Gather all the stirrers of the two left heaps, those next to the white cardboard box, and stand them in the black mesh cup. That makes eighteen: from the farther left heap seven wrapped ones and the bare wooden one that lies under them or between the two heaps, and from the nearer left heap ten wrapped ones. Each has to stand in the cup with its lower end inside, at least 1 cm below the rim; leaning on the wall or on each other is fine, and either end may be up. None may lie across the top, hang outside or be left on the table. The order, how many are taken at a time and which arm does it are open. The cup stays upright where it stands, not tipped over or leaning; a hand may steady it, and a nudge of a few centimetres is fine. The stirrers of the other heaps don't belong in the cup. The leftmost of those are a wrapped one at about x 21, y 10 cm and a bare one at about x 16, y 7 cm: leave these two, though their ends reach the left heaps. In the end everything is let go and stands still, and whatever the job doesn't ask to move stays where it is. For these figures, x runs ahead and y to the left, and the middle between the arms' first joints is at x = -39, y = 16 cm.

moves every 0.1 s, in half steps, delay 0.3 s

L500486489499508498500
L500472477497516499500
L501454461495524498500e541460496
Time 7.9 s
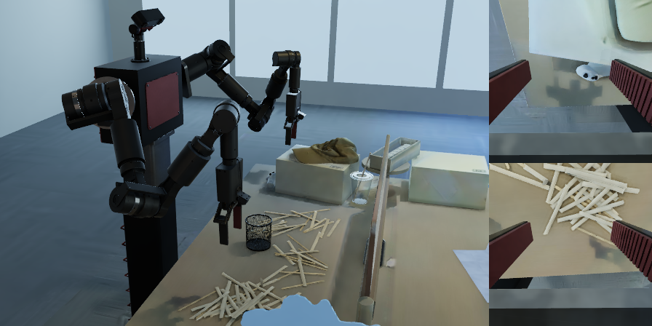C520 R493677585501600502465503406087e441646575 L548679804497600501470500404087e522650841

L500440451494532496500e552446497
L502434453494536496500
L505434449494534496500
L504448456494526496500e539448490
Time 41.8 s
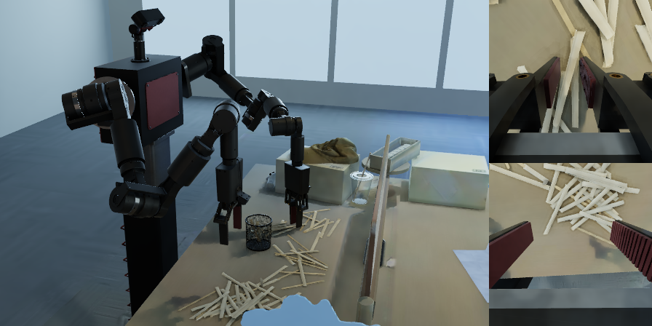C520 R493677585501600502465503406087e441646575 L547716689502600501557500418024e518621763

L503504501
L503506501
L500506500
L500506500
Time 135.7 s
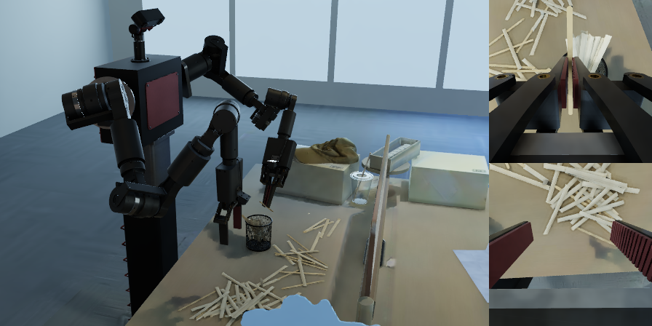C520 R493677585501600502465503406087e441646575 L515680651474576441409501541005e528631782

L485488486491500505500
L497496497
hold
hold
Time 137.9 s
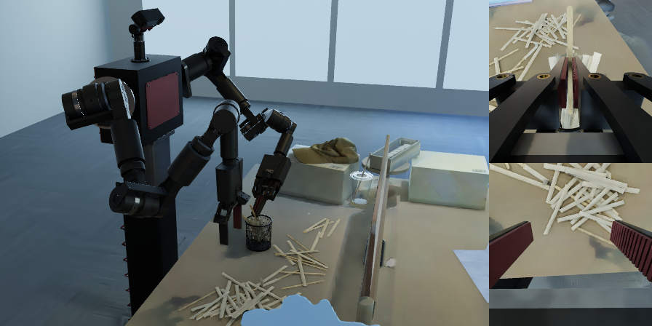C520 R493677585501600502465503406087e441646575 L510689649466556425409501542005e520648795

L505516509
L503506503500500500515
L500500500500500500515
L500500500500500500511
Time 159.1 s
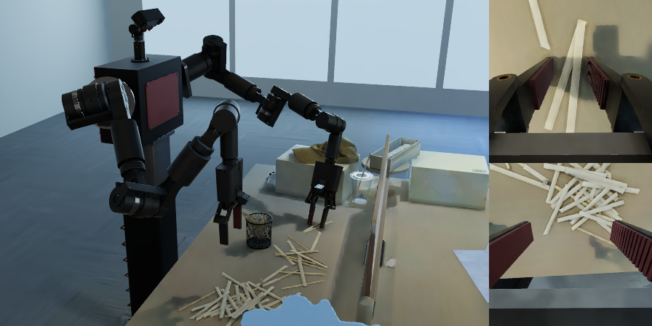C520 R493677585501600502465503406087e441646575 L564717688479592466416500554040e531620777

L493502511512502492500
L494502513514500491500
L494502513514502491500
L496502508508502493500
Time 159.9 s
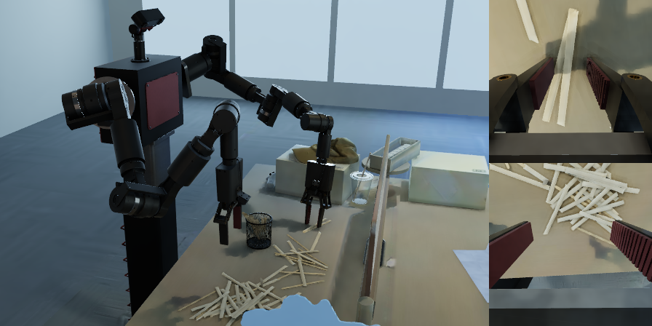C520 R493677585501600502465503406087e441646575 L562718691490598483416501554040e530619775

L496500506507502495500
L496500506505500496500
L498502505505500496500
L498502505505500496500
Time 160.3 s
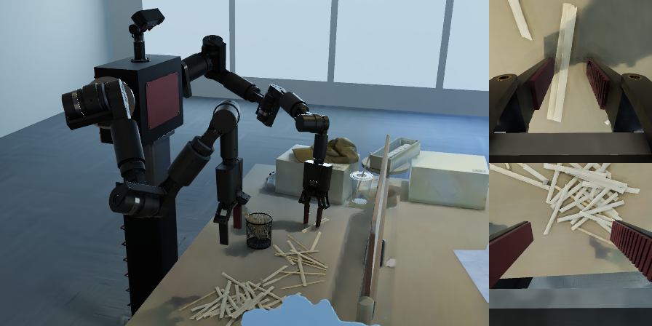C520 R493677585501600502465503406087e441646575 L561718693493599488416501554040e529618773

L497500503505500496500
L498500505508502497500
L496500506506500498500
L495500504505500496500e495498493
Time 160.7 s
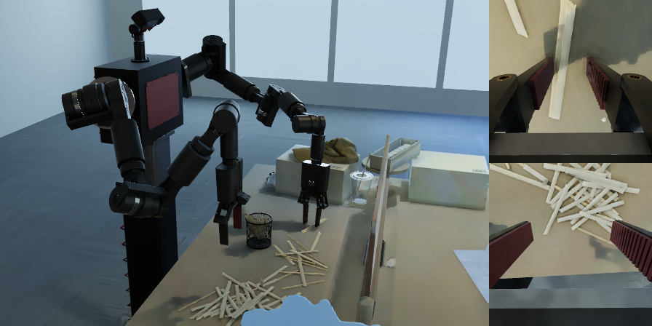C520 R493677585501600502465503406087e441646575 L561718694496600492416501554040e528618772

L497502503505502496500
L498502505505500496500
L497500503505500496500
L499500503504502499495
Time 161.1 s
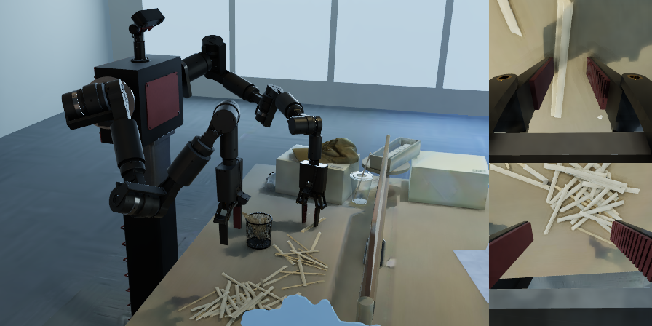C520 R493677585501600502465503406087e441646575 L560718695499600496416501554040e526617769

L498502501500500500495
L500500500500500500492
L501500502500500500492
L500500500500500500492
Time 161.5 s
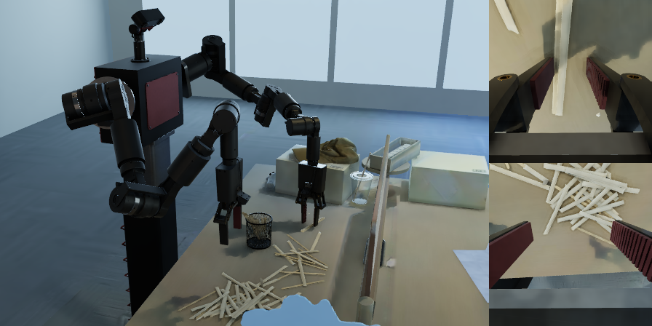C520 R493677585501600502465503406087e441646575 L559718695500600499416501554036e525617768

L500500500500500500492
L499500498500500500492
L501500502500500500492
L500500500500500500492
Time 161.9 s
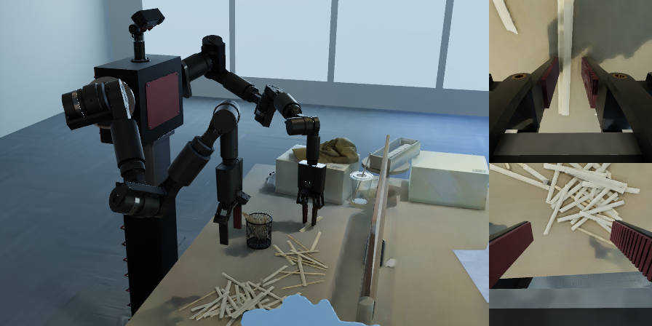C520 R493677585501600502465503406087e441646575 L559718696500600499416501554025e525617768

L500502500500500500492
L500502500500500500494
L500500500500500500495
L500502500500500500495
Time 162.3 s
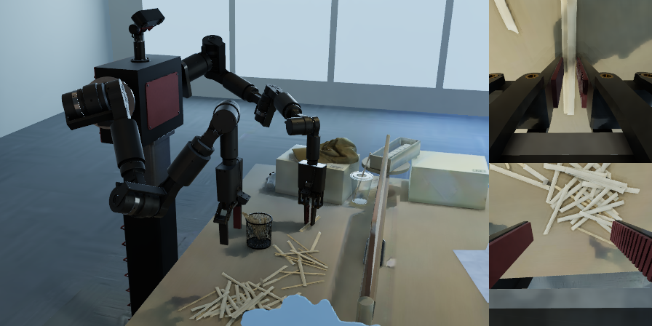C520 R493677585501600502465503406087e441646575 L560718695500600499416501554012e525617768

L501502502500500500495
L500500500500500500495
L500502500500500500495
L501502502500500500506
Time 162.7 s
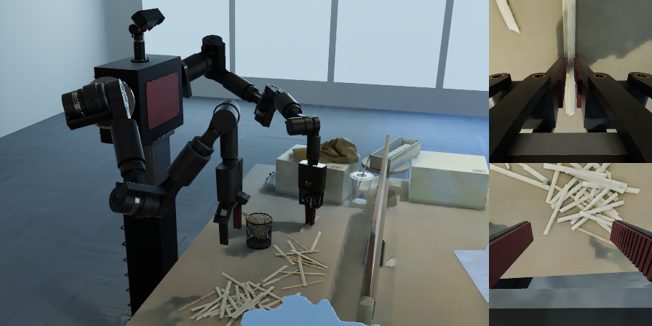C520 R493677585501600502465503406087e441646575 L560718695500600499416501554009e525617768

L498500501
L495484498
L494466496
L471454472489496506500
L453448451478492510500
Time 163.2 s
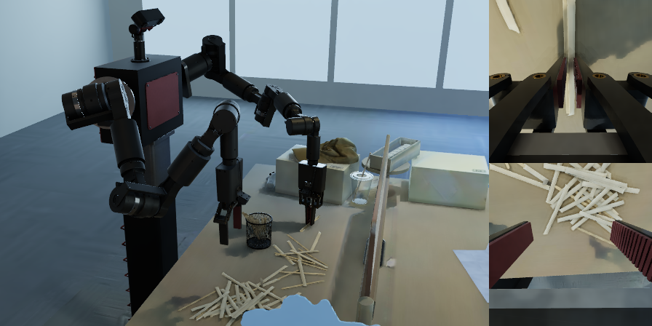C520 R493677585501600502465503406087e441646575 L559718696500600499416501554009e527617769

L441446442473494514500
L439446441473492514500
L438446439472490512500
L438446439472492512500
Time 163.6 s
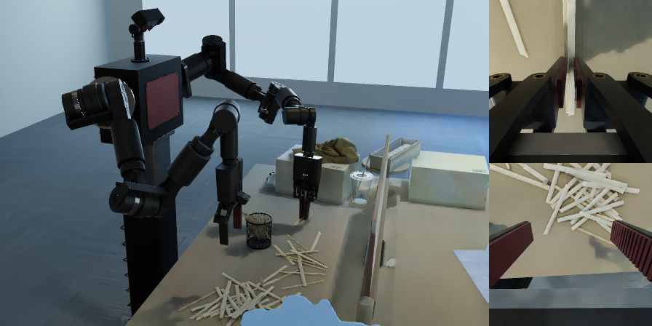C520 R493677585501600502465503406087e441646575 L550708687494599486413502550009e531616775

L436446440475494513500
L436444440475492513500
L436444438472492512500
L436446440472492512500
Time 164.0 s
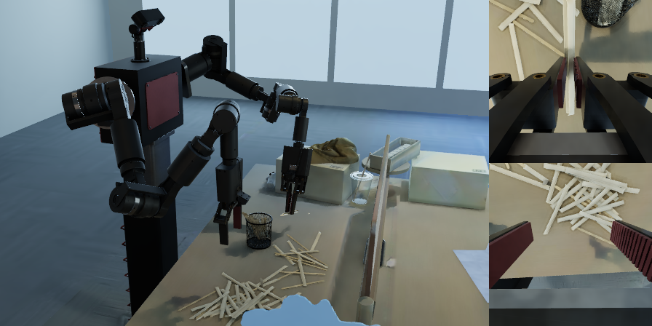C520 R493677585501600502465503406087e441646575 L536696674486593467410502543009e535619783

L436446440472492512500
L436446438472492512500
L438450443472494512500
L443452446472498512500
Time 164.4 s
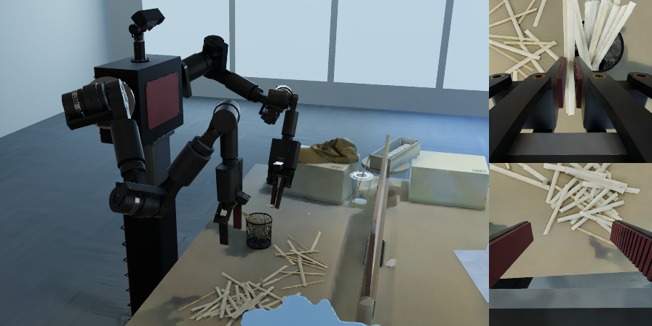C520 R493677585501600502465503406087e441646575 L523685660481583448407501536009e534624787

L456464458478500510500
L467474471481500507500
L483486487491500503500
L495496498
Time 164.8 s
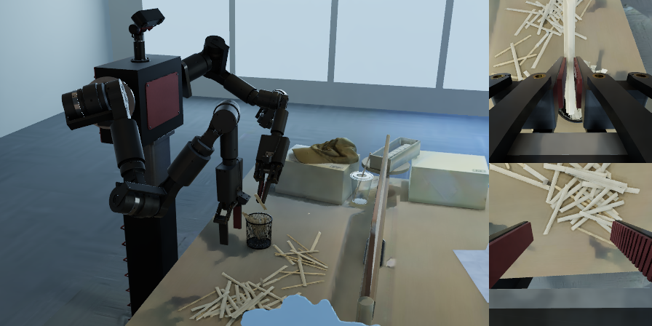C520 R493677585501600502465503406087e441646575 L512675649476570432406500533009e533629789

hold
hold
hold
hold
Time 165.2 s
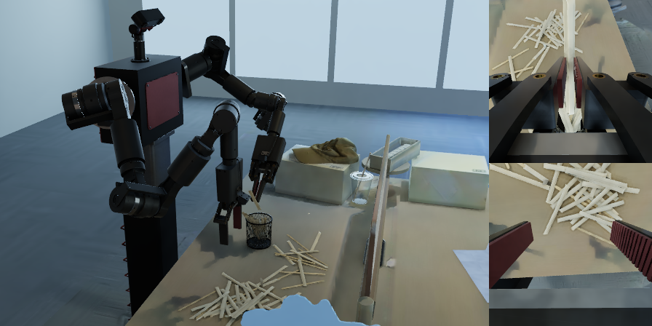C520 R493677585501600502465503406087e441646575 L509674648475566430406500533009e531633791

L501510504496500501500
L502522506492500503500
L503524508
L503524508496498501500
L503526508494500502500
L503526508494500502500
L503522508495498504500
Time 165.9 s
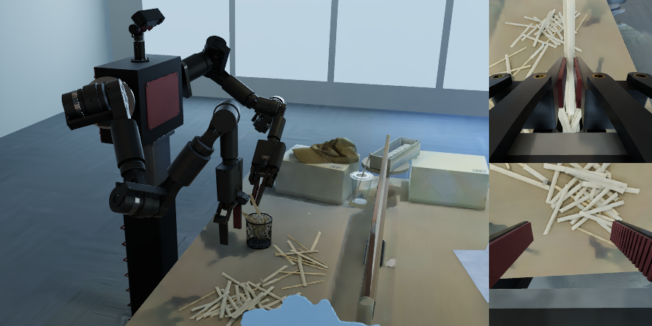C520 R493677585501600502465503406087e441646575 L509677648474563427406500533009e530636794

L503520508495500504500
L503520508494500502500
L502518506494498502500
L502516506
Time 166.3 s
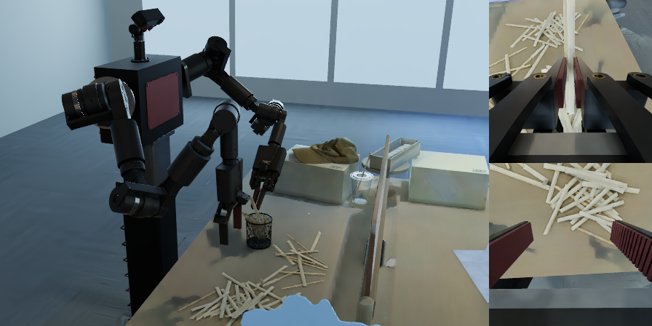C520 R493677585501600502465503406087e441646575 L509682650473560425406500534009e529640798

L502514506499500503500
L502512506496500501500
L504512505
L502512506
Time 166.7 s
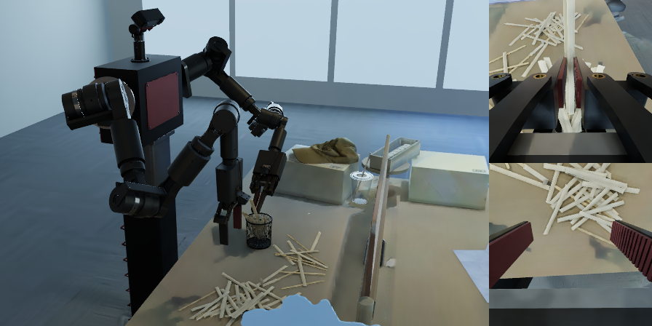C520 R493677585501600502465503406087e441646575 L510685651473557423406500534008e527643801

L501508504498500501500
L501504502
L501506504
L504506505
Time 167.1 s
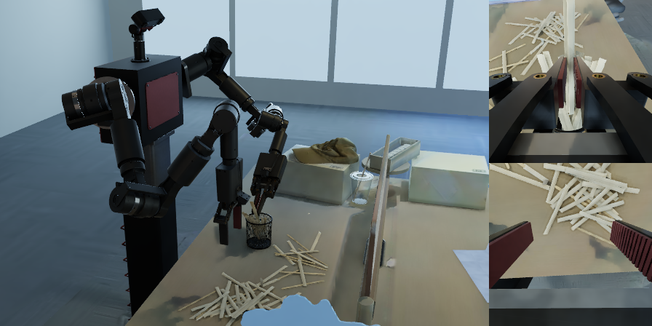C520 R493677585501600502465503406087e441646575 L510687652473555421406501534008e526645803

L504506505
L502504506
L501504504
L501504504
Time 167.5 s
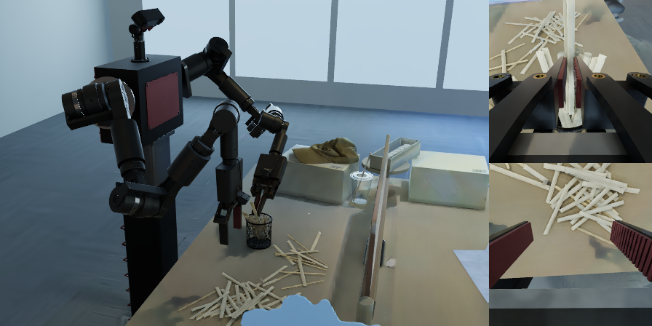C520 R493677585501600502465503406087e441646575 L510689653472555421406501534008e526645804

L501504504
L503504503
L501502504
L501502504
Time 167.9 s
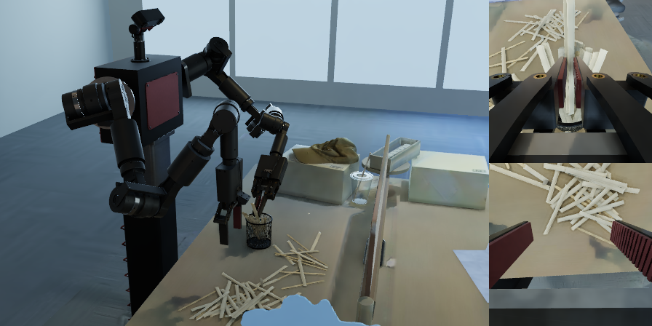C520 R493677585501600502465503406087e441646575 L511690653473555421406501533008e526646805

L501504504
L501504504
L503504503
L503502501
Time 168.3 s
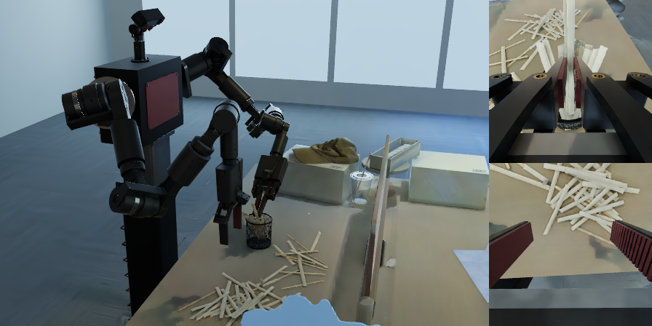C520 R493677585501600502465503406087e441646575 L511690654473555421406501533008e526646805

L500502500500500500515
L500502500500500500515
L500502500500500500512
hold
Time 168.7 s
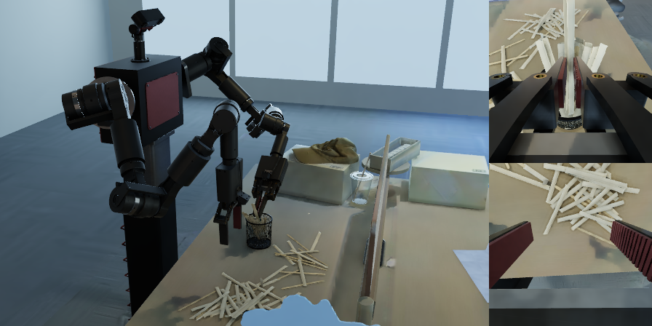C520 R493677585501600502465503406087e441646575 L511691654472555421406501533011e525646806

hold
hold
L503480508504500499500
L505462513509500497500
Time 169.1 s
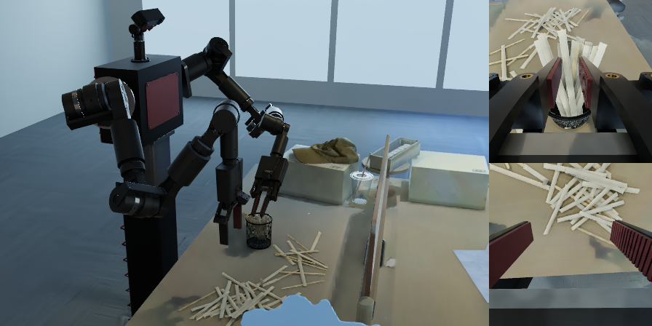C520 R493677585501600502465503406087e441646575 L511691654473555421406501533021e526646806

L513440530516500492531
L517424543522502490531
L525420559523502488522
L531422570526500489505
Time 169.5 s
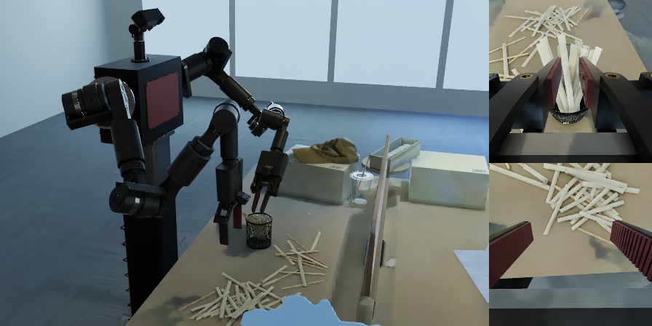C520 R493677585501600502465503406087e441646575 L512685658474561426405498532030e530641805

L531430570524502489500
L529432564522502490500
L521448548516500492500
L516462533511500494500
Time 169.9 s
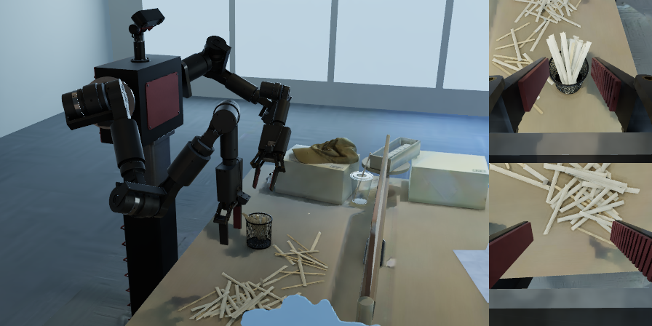C520 R493677585501600502465503406087e441646575 L517670672478576439406499533051e538627804

L508482516505500496500
L503494503
hold
hold
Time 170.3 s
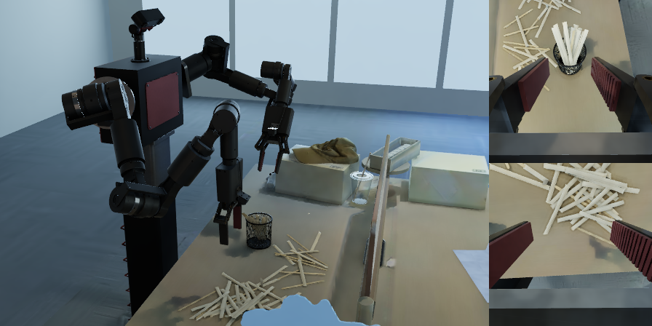C520 R493677585501600502465503406087e441646575 L520662680481582446406500533051e542619802

hold
hold
hold
hold
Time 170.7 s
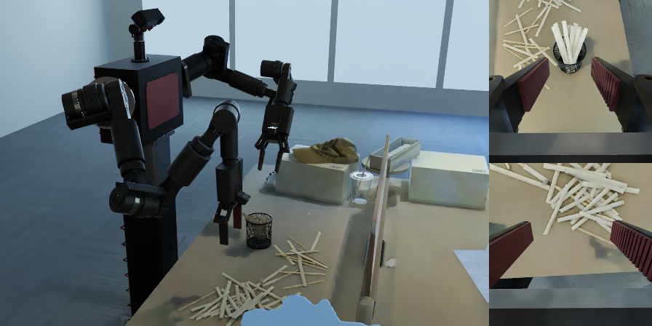C520 R493677585501600502465503406087e441646575 L520662680481582446406500533051e543618803

hold
hold
hold
hold
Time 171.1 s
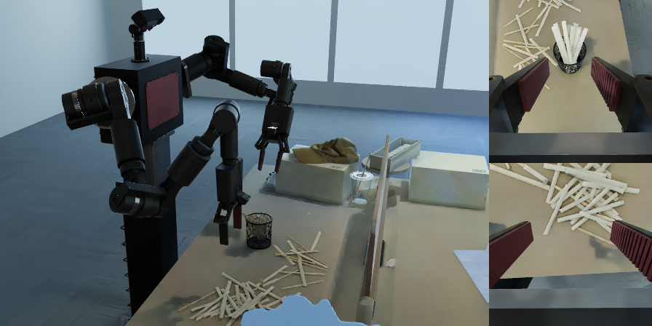C520 R493677585501600502465503406087e441646575 L520662680481582446406500533051e543618803

hold
hold
hold
hold
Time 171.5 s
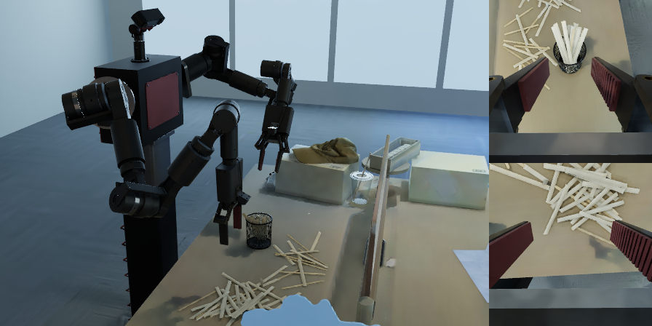C520 R493677585501600502465503406087e441646575 L520662680481582446406500533051e543618803

done
